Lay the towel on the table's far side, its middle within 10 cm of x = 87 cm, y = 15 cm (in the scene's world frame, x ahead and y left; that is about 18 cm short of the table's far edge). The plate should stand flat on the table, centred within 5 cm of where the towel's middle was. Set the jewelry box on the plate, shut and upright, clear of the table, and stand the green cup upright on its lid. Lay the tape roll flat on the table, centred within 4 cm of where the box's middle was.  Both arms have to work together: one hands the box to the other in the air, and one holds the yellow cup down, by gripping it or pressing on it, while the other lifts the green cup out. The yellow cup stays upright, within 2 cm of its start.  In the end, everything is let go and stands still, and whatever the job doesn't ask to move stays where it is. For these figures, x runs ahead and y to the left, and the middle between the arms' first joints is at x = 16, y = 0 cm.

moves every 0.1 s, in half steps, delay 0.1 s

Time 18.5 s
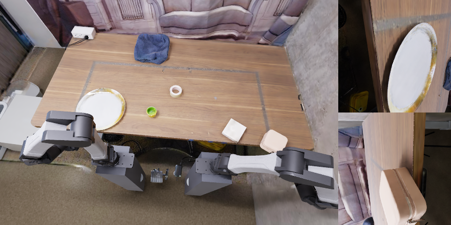C563 R637713305514532594491595469074 L407711329512562577511422561043

R518548538528504488500 L512538544511496497500
R521522540514502483500 L502528536511494501500
R524500546504500481500 L496520532509492501500
R522494550502498485500 L496518532510492499500
R511484550501496491500 L501512538509494496500
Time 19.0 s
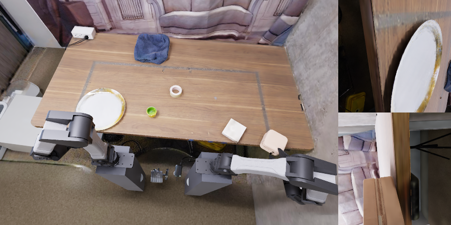C563 R639721311517520597491598481074 L408716334512560579510420560043

R503480548499494490500 L506508542509496496500
R500472537498494492500 L508504546508496498500
R505464524498496492500 L508502546508496498500
R511460513497498489460 L514498545508500502500
R507458511495498488460 L517494542510504506500
